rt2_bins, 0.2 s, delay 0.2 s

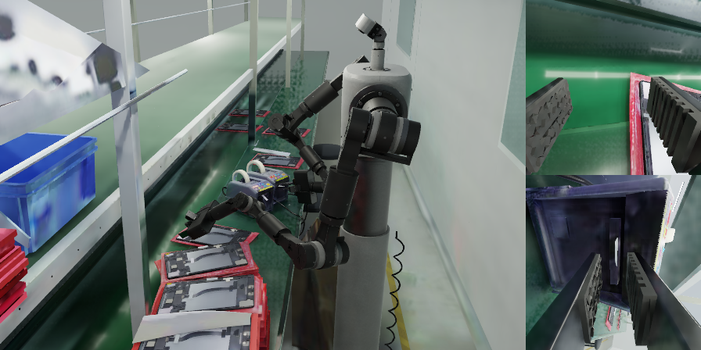R 324 -358 100, 81 -54 -22, 18 -12 98, 17. L 644 118 95, 77 -29 -57, -15 -95 28, 50. Camera 125 1767 930, 13 -93 -34, -99 -14 0

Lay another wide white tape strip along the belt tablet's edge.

0 129 128 127 127 127 129 202 128 128 128 128 128 128 103
